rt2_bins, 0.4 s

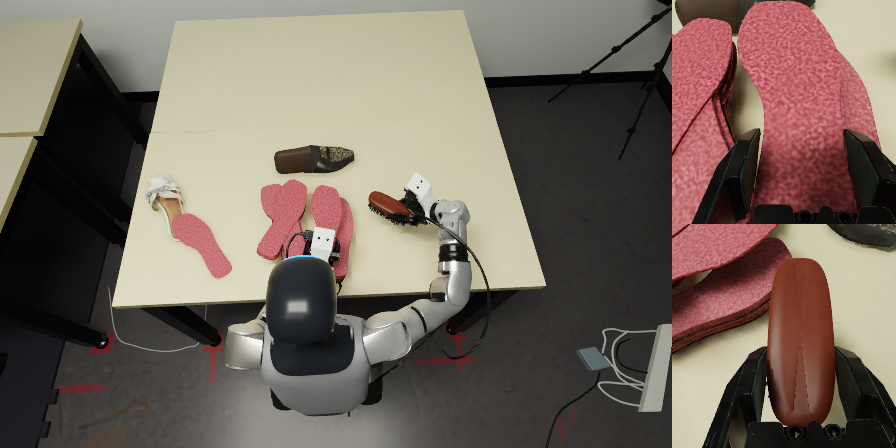R 353 -217 140, 46 66 -59, 81 -59 -2, 43. L 294 -25 101, 88 -15 -46, -22 -97 -9, 56. Camera -139 -43 1031, 46 -1 -89, -5 -100 -1

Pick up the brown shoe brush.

0 129 132 127 128 128 135 255 127 124 126 129 130 130 116
